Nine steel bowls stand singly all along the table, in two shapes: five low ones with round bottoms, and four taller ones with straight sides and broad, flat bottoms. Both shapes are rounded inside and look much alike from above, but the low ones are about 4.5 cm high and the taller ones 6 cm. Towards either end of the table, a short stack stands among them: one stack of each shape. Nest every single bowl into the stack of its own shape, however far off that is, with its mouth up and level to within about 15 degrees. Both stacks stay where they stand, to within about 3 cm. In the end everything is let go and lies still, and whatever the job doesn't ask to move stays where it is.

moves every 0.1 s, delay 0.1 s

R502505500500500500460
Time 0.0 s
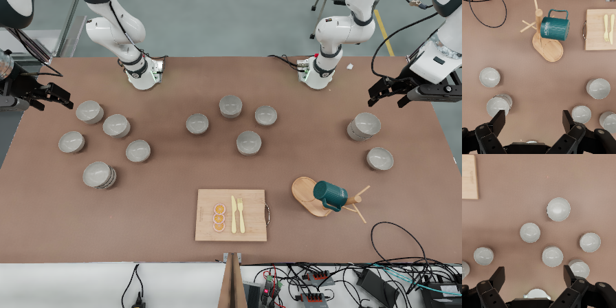C569 R362646340502600507400503494089e364598452 L615643343497600496400497502090e627597461

R503511501500500500460
R506521501500500501460
R509529501499500501469
R512537503499500502485
R514541506498501503492
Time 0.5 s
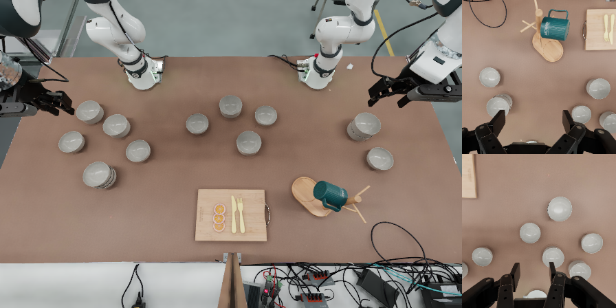C569 R363653339502600508400503494045e364598452 L615643343497600496400497502090e627597461

R515542509498501504500
R515541512497501505500
R514539513497501506500
R513537514497501507500
R513537514496501507500
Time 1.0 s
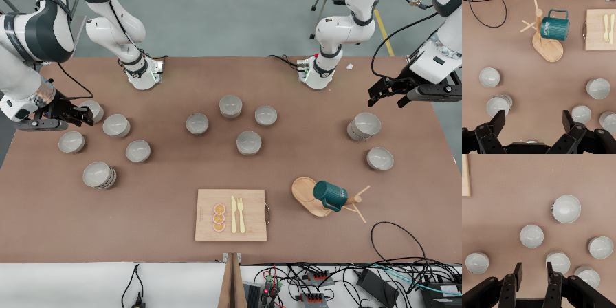C569 R369670339500600508400500494041e365598453 L615643343497600496400497502090e627597461

R513537513496501507500
R514537513496501507500
R514537513496501508500
R514536512496501508500
R514536511496501508500
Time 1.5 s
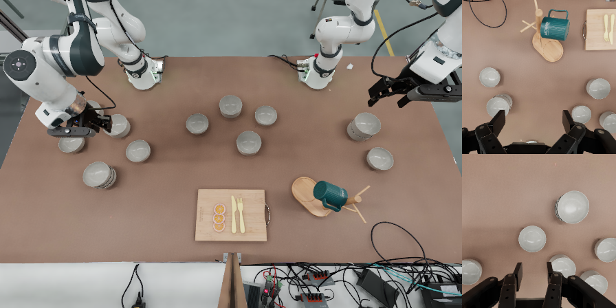C569 R375686341494600506400494494041e366597455 L615643343497600496400497502090e627597461

R513536510496501507500
R513536509496501507500
R513537508497501507500
R514538506497501507500
R515540504497501507500
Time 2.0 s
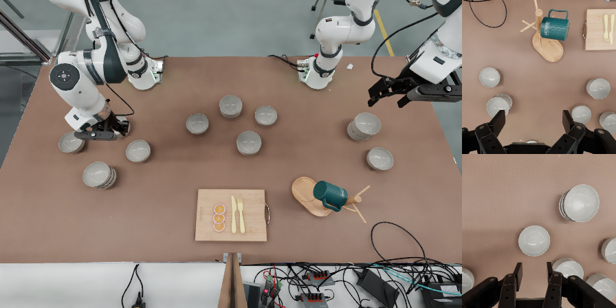C569 R381701345487599504401487495041e368598455 L615643343497600496400497502090e627597461

R515542501497500507500
R515543501497500507500
R515544500497500507500
R515544500498501506500
R515543500498501506500
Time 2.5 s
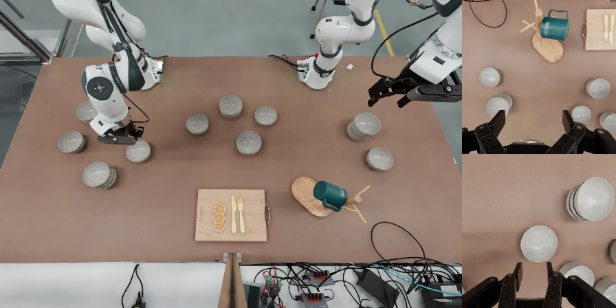C569 R387717347480598502402480496041e370599449 L615643343497600496400497502090e627597461

R513543500498501505500
R512544499497500505500
R510543499497500504500
R508539499498500504500
R506532499498500503500
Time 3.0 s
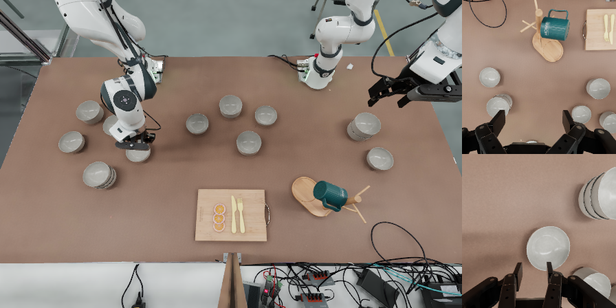C569 R391733348475597501403476496041e372601440 L615643343497600496400497502090e627597461

R504526498498500503500
R503520497498500502500
R502516497
R501513497
R500510497497500502500
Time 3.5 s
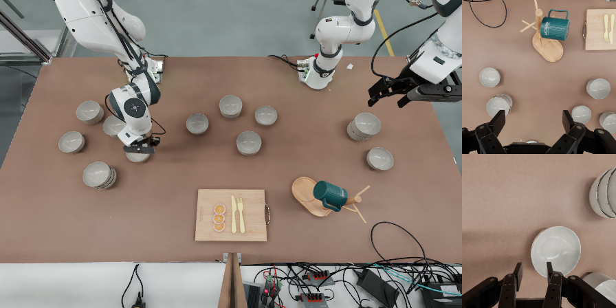C569 R392743348474597501403474496041e374604434 L615643343497600496400497502090e627597461

R499510497497500502500
R499510497
R498510498
R498510498
R498507498
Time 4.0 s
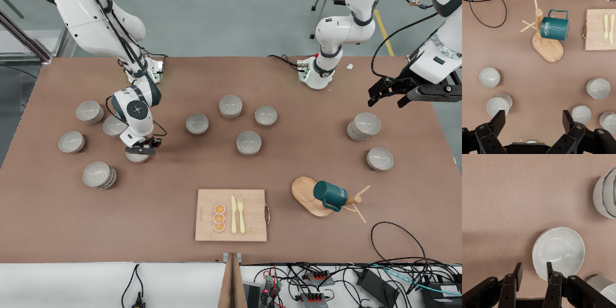C569 R392746348473596501404474496041e374605432 L615643343497600496400497502090e627597461

R498504497
R498502497
R498501497
R498501497
R498501497
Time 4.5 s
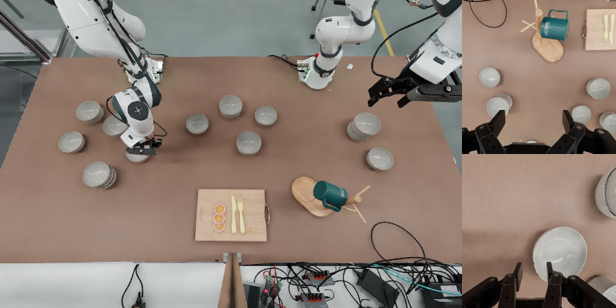C569 R392747348473596501404473496041e374605431 L615643343497600496400497502090e627597461

R498501498
hold
hold
hold
hold
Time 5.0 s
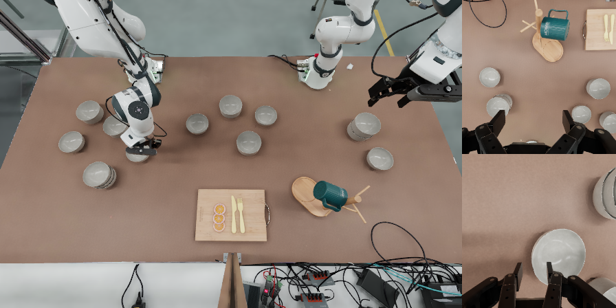C569 R392748348473596499404473497041e374606430 L615643343497600496400497502090e627597461

R498509500
R495519500
R493526501
R492529501
R493526500
R495521499
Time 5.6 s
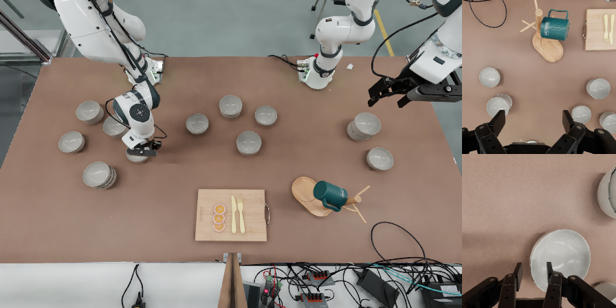C569 R390754348472596499404472497041e374607427 L615643343497600496400497502090e627597461

R497515499
R498509498
R499504498500501500460
R500501497500500500460
R500499497500500500460
